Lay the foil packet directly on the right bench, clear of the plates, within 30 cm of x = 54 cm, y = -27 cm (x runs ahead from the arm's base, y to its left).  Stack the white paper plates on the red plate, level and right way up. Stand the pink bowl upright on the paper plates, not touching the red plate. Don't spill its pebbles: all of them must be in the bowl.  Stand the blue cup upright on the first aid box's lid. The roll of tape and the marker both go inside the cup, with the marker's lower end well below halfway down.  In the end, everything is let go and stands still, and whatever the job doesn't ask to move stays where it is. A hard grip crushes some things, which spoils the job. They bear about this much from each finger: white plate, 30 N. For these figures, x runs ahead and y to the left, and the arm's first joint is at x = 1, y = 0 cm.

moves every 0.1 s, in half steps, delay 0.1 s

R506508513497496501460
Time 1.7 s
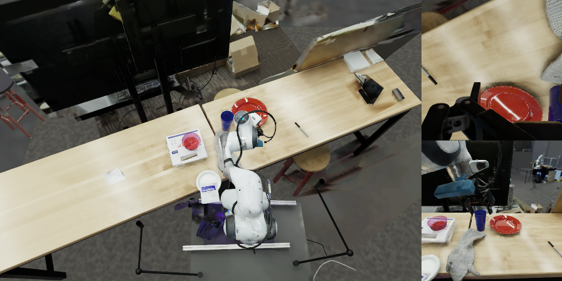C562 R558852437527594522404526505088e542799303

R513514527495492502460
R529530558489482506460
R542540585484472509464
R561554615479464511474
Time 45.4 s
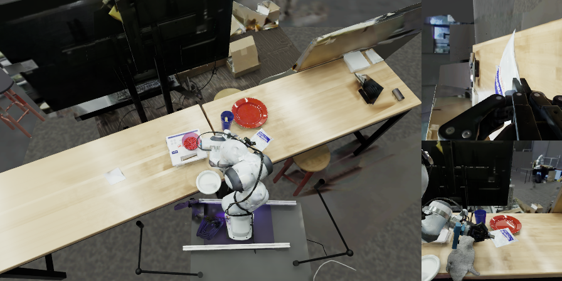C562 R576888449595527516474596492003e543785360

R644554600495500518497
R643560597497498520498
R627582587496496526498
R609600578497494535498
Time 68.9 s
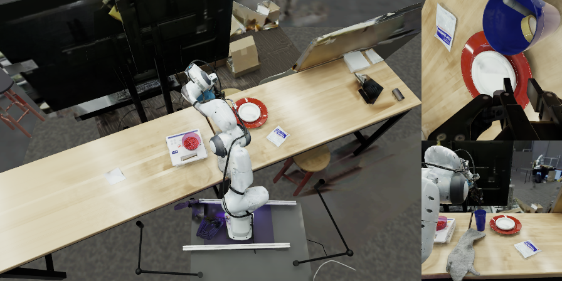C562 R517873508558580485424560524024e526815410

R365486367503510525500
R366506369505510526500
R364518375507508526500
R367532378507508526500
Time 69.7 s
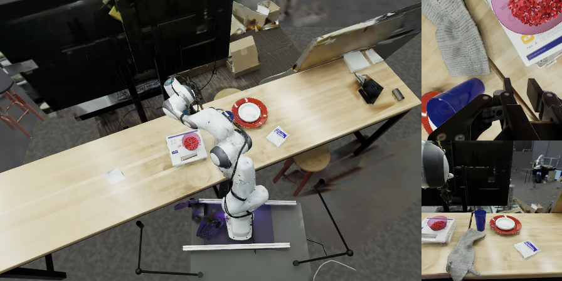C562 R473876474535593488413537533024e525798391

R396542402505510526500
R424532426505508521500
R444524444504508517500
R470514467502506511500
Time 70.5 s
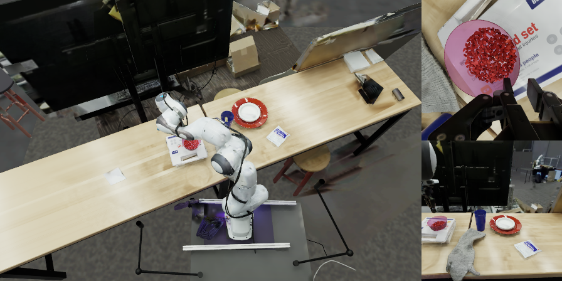C562 R458882460526596492411527537024e525794383

R494502498497504507500
R496500499498504506500
hold
hold
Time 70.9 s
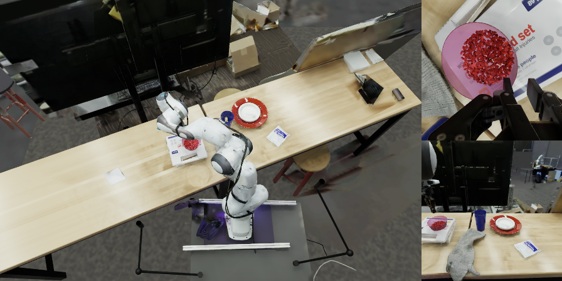C562 R457883460523597490411525539024e526794383

hold
hold
hold
hold
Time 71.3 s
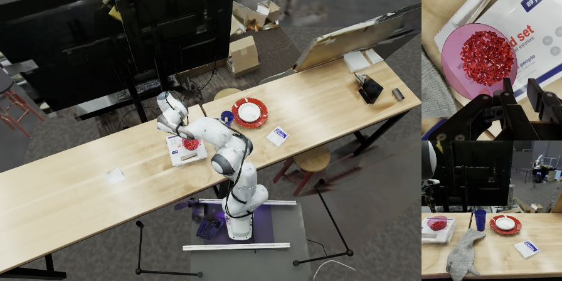C562 R457882459522597490411524539024e526794383

hold
hold
R501514498
R501526492
R501544487
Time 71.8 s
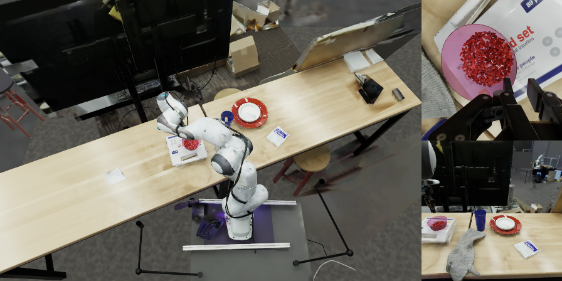C562 R457883459522597490411524539024e526794383

R502556484
R504558484
R507554488
R507544492
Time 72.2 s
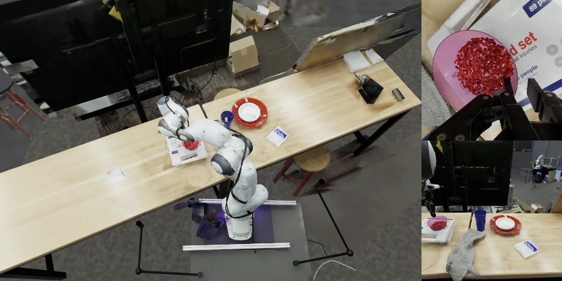C562 R457892457522597490410524537024e526794383

R507536494
R503522497
R500512500
R497504501
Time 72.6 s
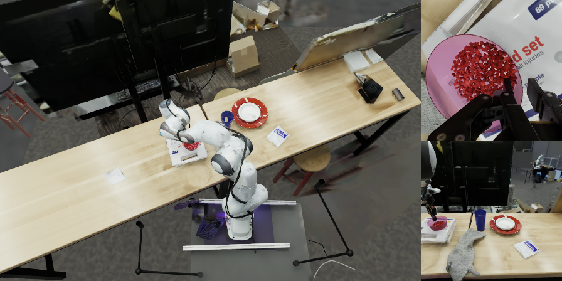C562 R458896456522597490410524537024e526794383

hold
hold
R497500501503502499476
R497500501503502499476
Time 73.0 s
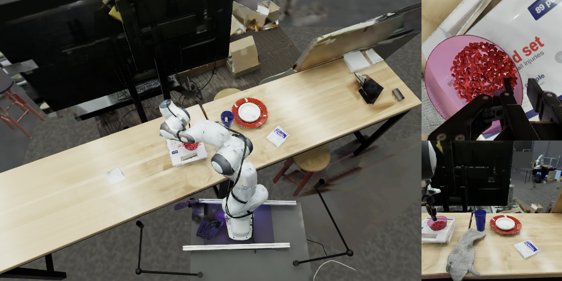C562 R458896456522597490411524538022e526794383

R497500501503500499479
R499500502501500498488
hold
hold
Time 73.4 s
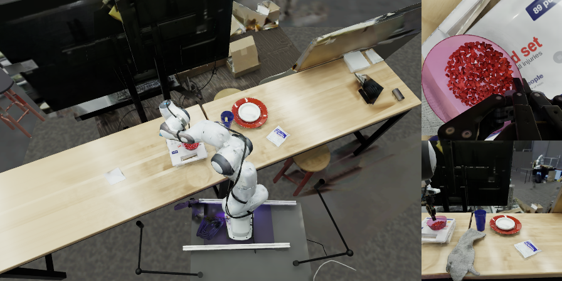C562 R458896456522597490411524539003e526794383

hold
hold
hold
hold
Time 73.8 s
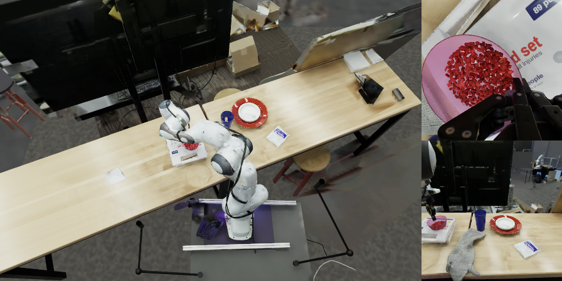C562 R458896456522597490411524538003e526794383

hold
R502484501
R500468500
R512434509
R523404517
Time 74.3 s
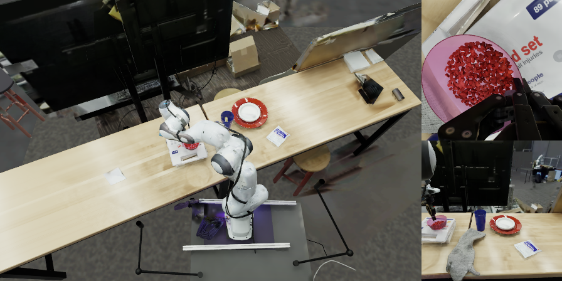C562 R458894456523597490411525538003e526793382

R558386539499504502498
R587380559499506502498
R613388575
R624398584496502505498
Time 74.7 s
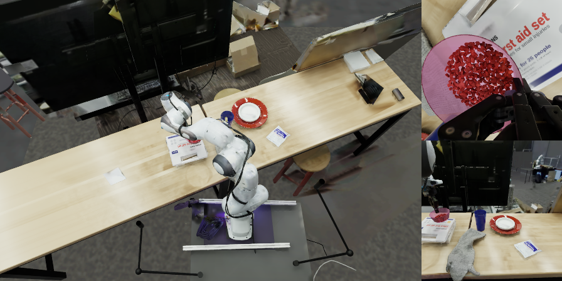C562 R468878464524597491413525543003e529792381

R629416588494500504498
R629428588494498504498
R628444590494498504498
R629452592496496505498
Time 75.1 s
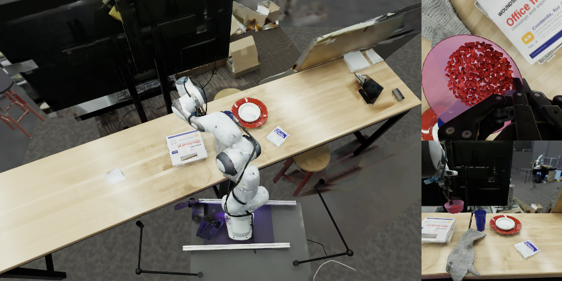C562 R488867478523597490415525546003e534791382

R632466598497496503498
R634478603495494502498
R633492605495494502498
R633502607495494502497
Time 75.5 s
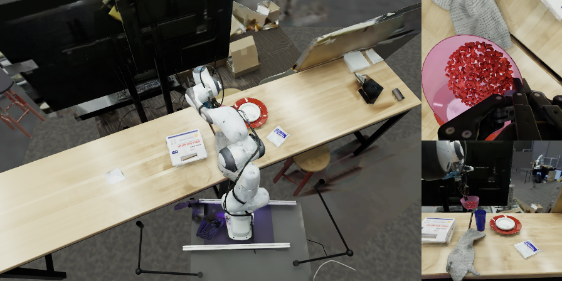C562 R510862492522597490415524547003e537793386

R632516608495496502498
R632524608495496502498
R630540608
R628552607497498503498
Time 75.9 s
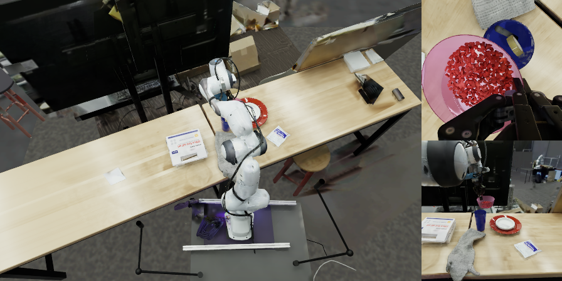C562 R531866506522597489416524548003e541798396

R619572603
R613588603499498502497
R596612597499498502498
R583628590501498503498
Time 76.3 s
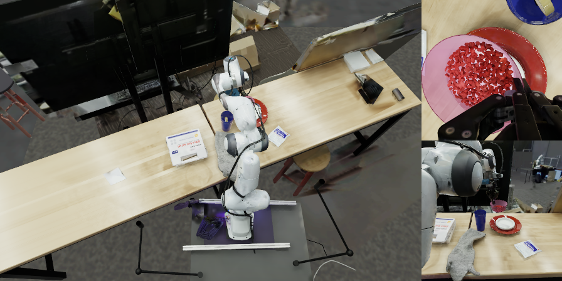C562 R549878518522597487417525550003e545807407

R565638576501498503498
R552640565
R531618546
R517596534
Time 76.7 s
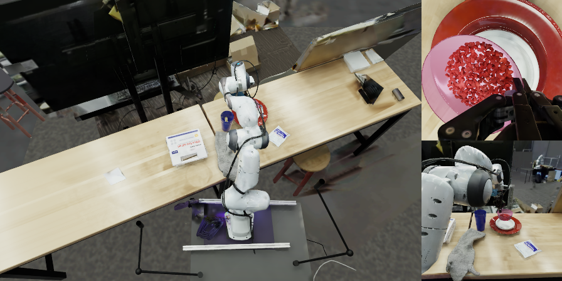C562 R558900526521597486418525552003e548816415

R508562524502494501498
R504538517
R505516515
R506504513
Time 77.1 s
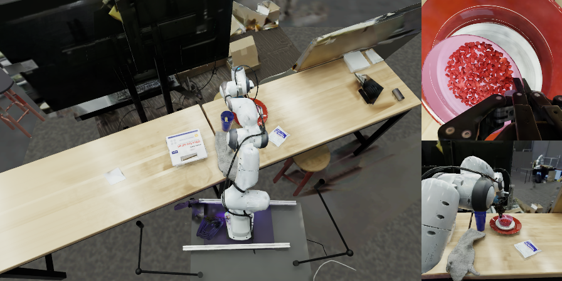C562 R558909527520597486418525551003e548821418

R506498511
R506498511
R506498511
R506498511
R505498508
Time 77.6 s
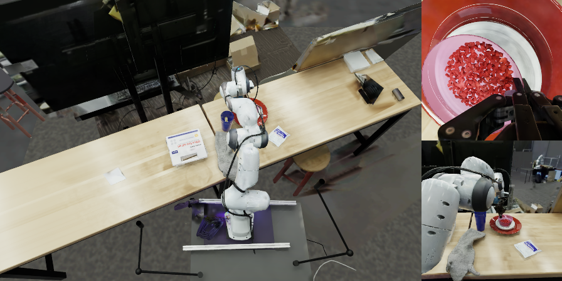C562 R558909528520597486418524551003e548821419

R504500506
R502500505
hold
hold
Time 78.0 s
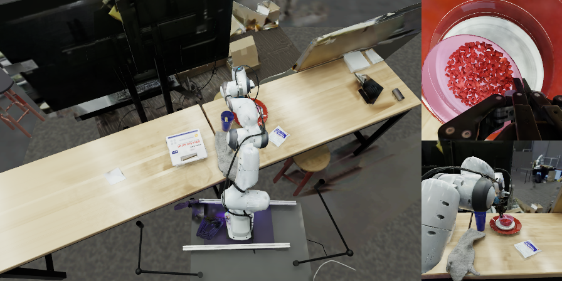C562 R559908528521597487417524550003e548821419

R497502501
R496502500
hold
hold
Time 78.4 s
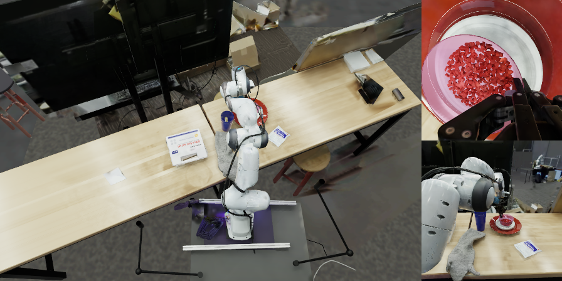C562 R559909529521597487417524550003e548821419

hold
hold
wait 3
R499500497500502500522
R499500497500502500522
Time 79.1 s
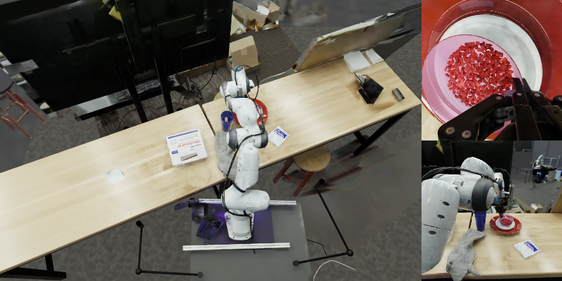C562 R559909529521597487417524550004e548821419

R499500497500502500520
R499500497500502500511
hold
hold
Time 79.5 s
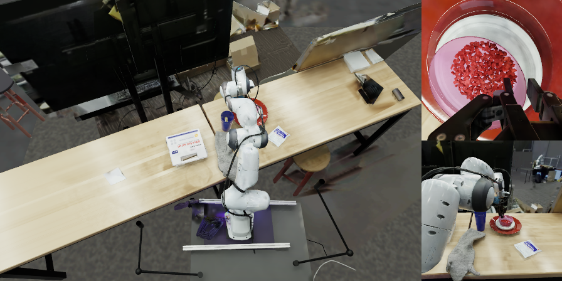C562 R559909529521597487417524550024e548821419

hold
hold
hold
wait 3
R499482497
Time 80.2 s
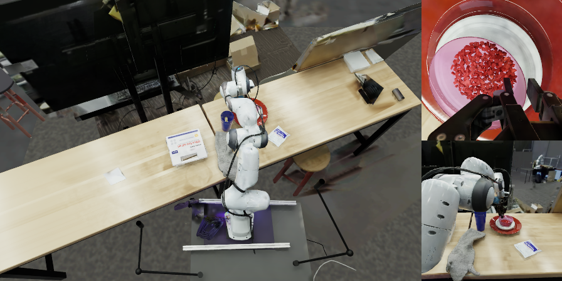C562 R559909529521597487417524550024e548821419

R499464497
R489424489499496502500
R478390479500492504500
R447368454502478507500
